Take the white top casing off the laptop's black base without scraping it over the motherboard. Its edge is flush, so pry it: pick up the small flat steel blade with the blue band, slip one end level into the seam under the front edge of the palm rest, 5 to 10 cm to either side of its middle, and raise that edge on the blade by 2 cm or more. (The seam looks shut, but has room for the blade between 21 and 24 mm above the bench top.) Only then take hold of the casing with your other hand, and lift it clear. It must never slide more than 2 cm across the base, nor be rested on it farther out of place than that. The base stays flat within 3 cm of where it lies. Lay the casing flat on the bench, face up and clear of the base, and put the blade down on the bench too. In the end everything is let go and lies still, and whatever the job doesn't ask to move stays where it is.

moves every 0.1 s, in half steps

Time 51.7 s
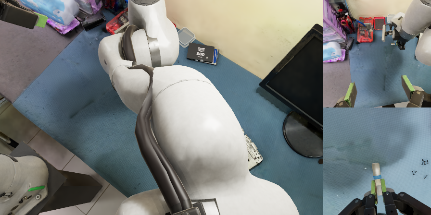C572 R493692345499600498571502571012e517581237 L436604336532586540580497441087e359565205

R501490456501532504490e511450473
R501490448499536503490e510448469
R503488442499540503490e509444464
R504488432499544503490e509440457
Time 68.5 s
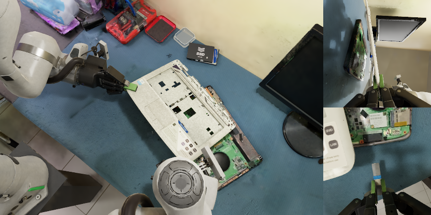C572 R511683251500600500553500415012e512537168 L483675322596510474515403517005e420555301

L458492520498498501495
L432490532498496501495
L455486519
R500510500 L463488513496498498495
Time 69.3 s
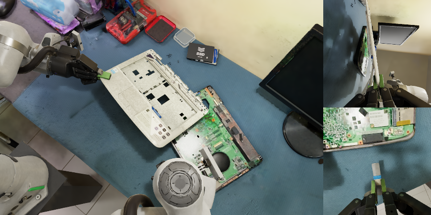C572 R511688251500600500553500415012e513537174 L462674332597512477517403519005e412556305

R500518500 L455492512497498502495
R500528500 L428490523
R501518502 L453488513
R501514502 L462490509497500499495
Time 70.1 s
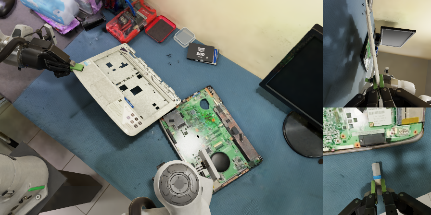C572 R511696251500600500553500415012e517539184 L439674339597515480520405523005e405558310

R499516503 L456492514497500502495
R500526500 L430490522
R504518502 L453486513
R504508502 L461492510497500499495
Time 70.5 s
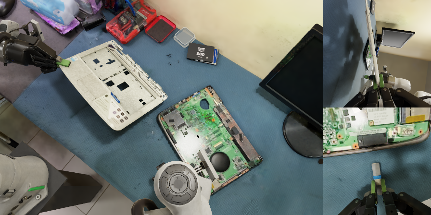C572 R511700251500600500553500415012e519540189 L428673343597517480521405524005e402559312

R501504502 L456496514497498502495
R500508500 L439494518
R500510500 L458502512497500499495
R501508502 L482518505498502501495
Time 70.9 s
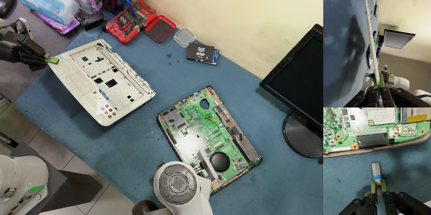C572 R511701250500600500553500415012e520541191 L418675346596519481524406526005e399562315

R501508502 L501530502499502503495
R501508502 L503530501501502504495
R501506502 L503530501
L504530502499502503495
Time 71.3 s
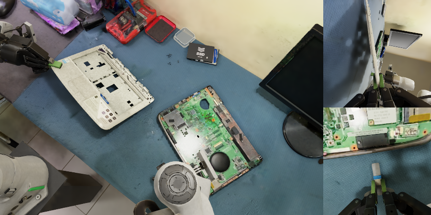C572 R511702251500600500553500415012e521542193 L418681346595523480528407526005e401566318

L503530498510502510514
L503528493521506520508
L504520492526506523515
L505516489525506522506
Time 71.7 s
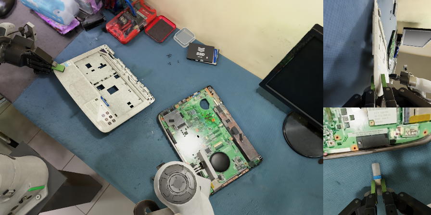C572 R511702251500600500553500415012e520542193 L417689345590539480541409511016e404563315

L502520489521504520515
L503516491517504515510
L504510492515502511508
L502504496509500506500
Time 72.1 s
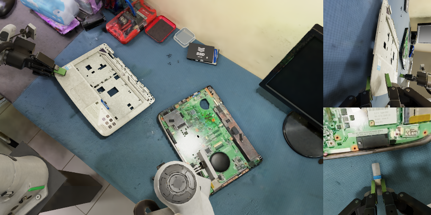C572 R511702251500600500553500415012e520542193 L417693344584551483551414499029e407558310

L505502497509500506508
L505506497510502508508
L505510494512502511505
L505506494511502509500
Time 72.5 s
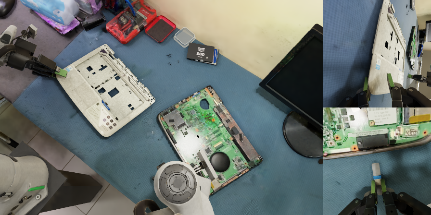C572 R511702251500600500553500415012e520542193 L417695344580558485557418491037e408556307

L504500495506500505500
L505496497
L506496498
L504496499
L504496499
L503496498
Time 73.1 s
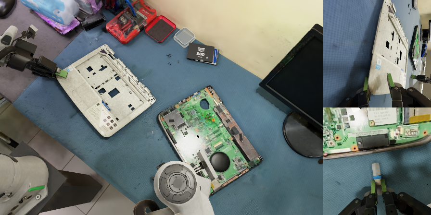C572 R511702251500600500553500415012e520542193 L417696343579559486558419490037e408555305

L503496498
hold
hold
hold
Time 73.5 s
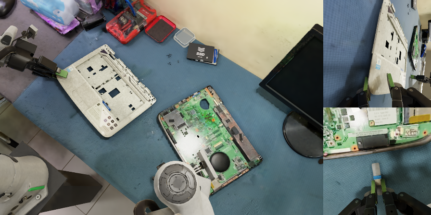C572 R511702251500600500553500415012e520542193 L417695343580559486558419490037e408554305

hold
R500500500500500500514 L491500501502500506505
R500500500500500500507 L481500504502500513505
R500500500500500500525 L478498503501502516509
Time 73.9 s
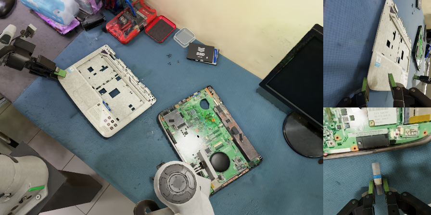C572 R511702251500600500553500415021e520541192 L415695344576564487563423489042e408553303

R500498500500500500517 L478496503503502515505
R499476498500500500526 L477500502503500515509
R499454498500500500517 L477500502503500515505
R499438496500498500519 L478480500502500513512
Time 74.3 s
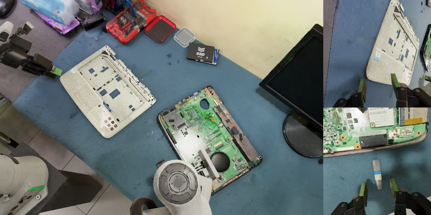C572 R511696251501600500553500415048e517539185 L410695345569571488570430487053e406549297

R499442496500498500511 L480460502502500513507
R498448497501500502521 L483434500501500512515
R499448498500500500513 L482424498501500509509
R499468498498500501511 L487452499501502504507
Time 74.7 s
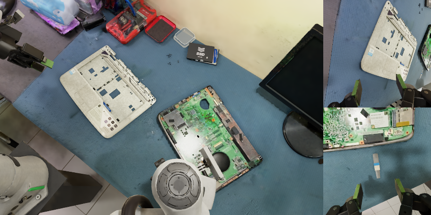C572 R511686251501600501553500415066e512537171 L408684345564576489575435487070e396541283

R499490498 L493486497
R498506501 L499512496
R499504503 L502506503
L496498505
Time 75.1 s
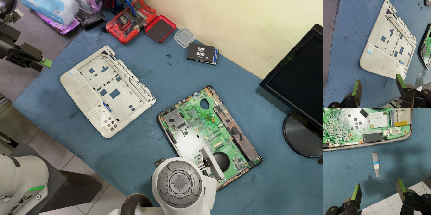C572 R511685250501600500553499415070e511537169 L407682345564576489575435487069e394540280

L497500502
hold
hold
hold
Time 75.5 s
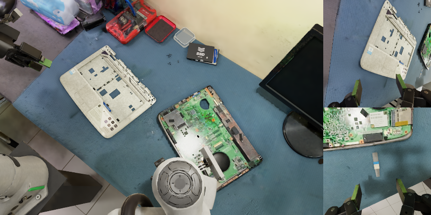C572 R511685251500600500553500415070e512537169 L407682345564576489575435486069e393540280

hold
hold
hold
hold
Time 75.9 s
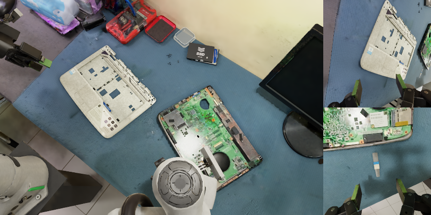C572 R511685251500600500553500415070e512537169 L407682345564576489575435486069e394540280

hold
hold
hold
hold
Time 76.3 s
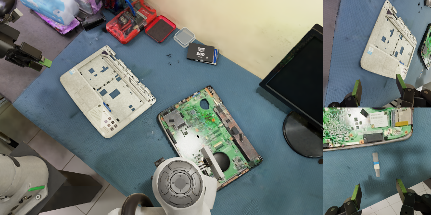C572 R511685251500600500553500415070e512537169 L407682345564576489575435486069e394540280

hold
hold
hold
hold
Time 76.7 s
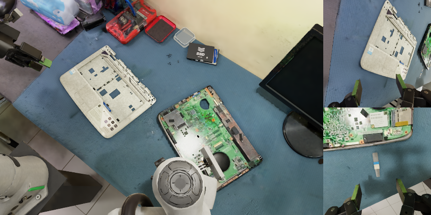C572 R511685251500600500553500415070e512537169 L407682345564576489575435486069e394540280

done
